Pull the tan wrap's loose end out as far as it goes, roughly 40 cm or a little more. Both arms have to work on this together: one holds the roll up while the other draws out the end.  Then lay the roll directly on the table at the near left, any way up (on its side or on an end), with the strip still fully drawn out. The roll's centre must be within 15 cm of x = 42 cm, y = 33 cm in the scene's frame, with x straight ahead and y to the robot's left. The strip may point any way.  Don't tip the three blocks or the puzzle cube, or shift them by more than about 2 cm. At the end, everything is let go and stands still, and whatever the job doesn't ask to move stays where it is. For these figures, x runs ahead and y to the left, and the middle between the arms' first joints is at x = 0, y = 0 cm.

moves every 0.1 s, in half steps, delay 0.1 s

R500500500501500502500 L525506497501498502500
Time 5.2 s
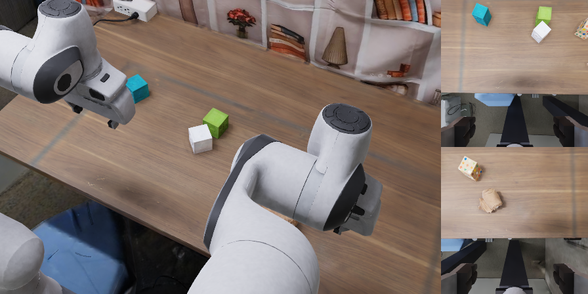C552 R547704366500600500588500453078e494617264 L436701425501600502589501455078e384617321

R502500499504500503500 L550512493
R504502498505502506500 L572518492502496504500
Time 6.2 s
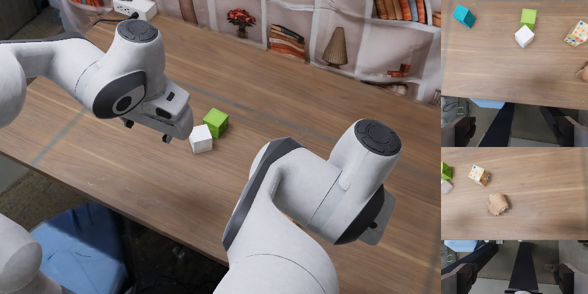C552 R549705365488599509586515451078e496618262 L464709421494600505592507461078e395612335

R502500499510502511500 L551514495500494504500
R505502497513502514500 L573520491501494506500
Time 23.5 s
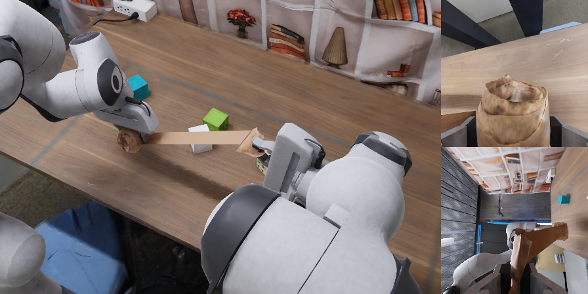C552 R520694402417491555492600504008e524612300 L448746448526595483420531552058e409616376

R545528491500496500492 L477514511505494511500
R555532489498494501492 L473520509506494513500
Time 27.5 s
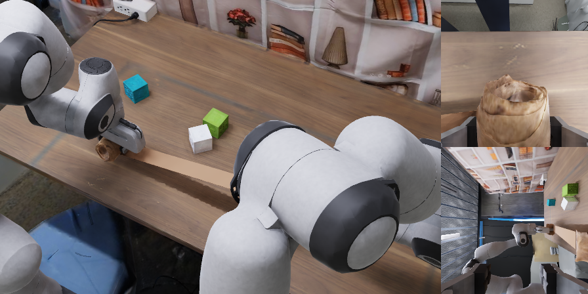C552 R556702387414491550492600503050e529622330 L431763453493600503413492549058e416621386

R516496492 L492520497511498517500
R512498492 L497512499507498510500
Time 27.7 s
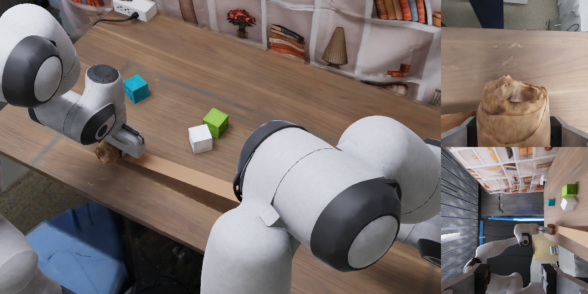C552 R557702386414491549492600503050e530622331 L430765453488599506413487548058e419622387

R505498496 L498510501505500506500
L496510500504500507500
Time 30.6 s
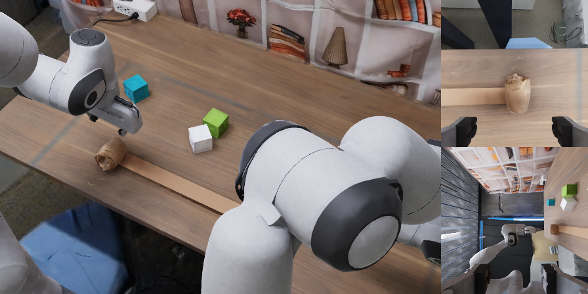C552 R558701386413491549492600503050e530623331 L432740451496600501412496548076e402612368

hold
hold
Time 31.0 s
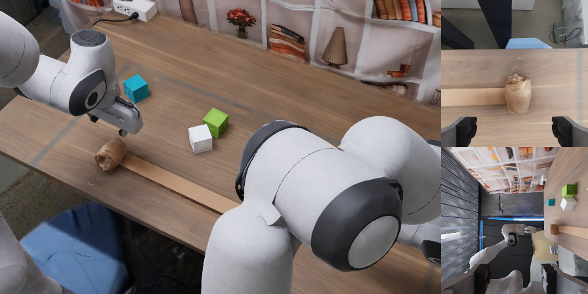C552 R558701386413491549492600503050e530623331 L432740451496600501412496548076e402612368

hold
hold
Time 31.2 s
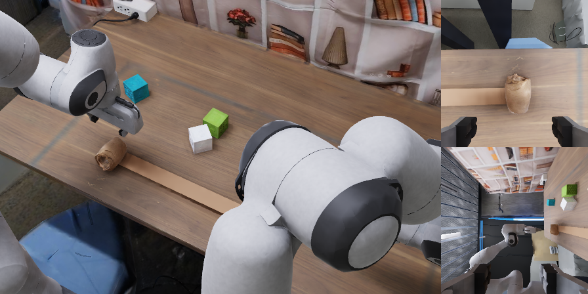C552 R558701386413491549492600503050e530623331 L433740451496600501412496548076e402612368

hold
hold
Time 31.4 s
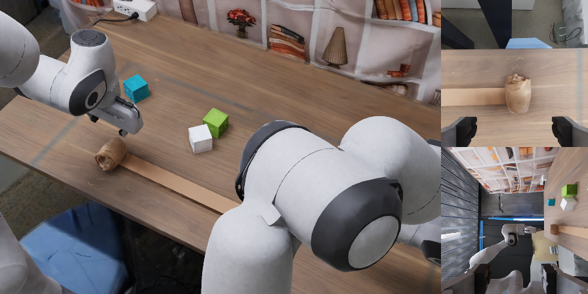C552 R558701386413491549492600503050e530623331 L433740451496600501412496548076e402612368

hold
hold
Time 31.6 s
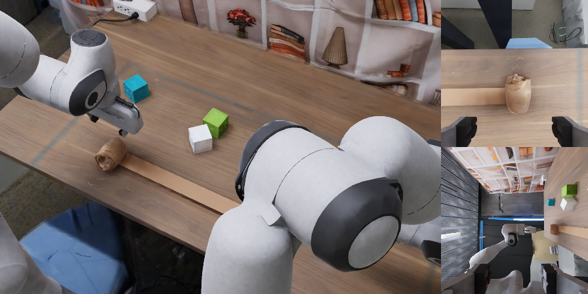C552 R558701386413491549492600503050e530623331 L433740451497600501412496548076e402612368

hold
hold
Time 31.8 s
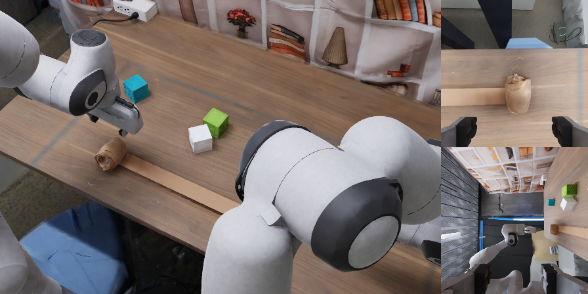C552 R558701386413491549492600503050e530623331 L433740451497600501412496548076e402612368

hold
hold
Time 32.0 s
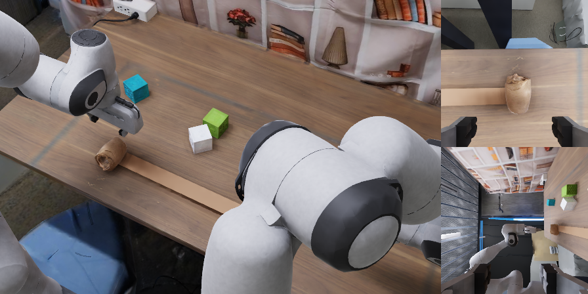C552 R558701386413491549492600503050e530623331 L433740451497600501412496548076e402612368

done
